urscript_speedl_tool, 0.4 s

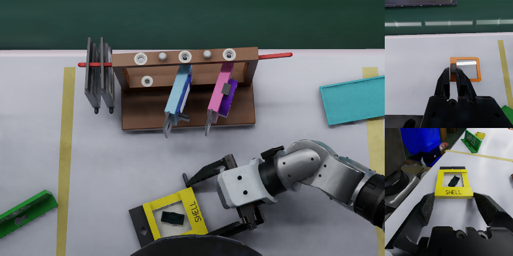R 7 830 67, -84 45 -31, -35 0 94, 72. L -365 783 200, 6 82 57, 100 -3 -5, 9. Camera 847, -1 98 22, 100 1 0

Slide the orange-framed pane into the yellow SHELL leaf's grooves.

speedl(in_tool([0.000, 0.000, 0.000, 0.00, 0.00, 0.00]), a=5) # right
rq_move(160) # right
speedl(in_tool([0.055, 0.109, 0.008, -0.32, -0.14, 0.39]), a=5) # left
rq_move(255) # left
